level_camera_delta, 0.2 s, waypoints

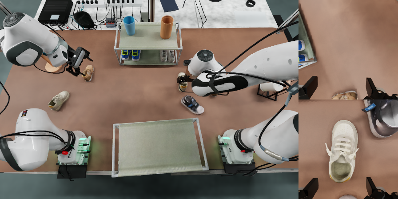R 251 840 439, 0 99 12, 100 0 1, 89. L -359 638 435, 26 96 10, -41 21 -89, 89. Camera 932, -1 94 35, 100 1 0

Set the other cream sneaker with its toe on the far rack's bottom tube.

R511491491502501499501 L423497461490465495500
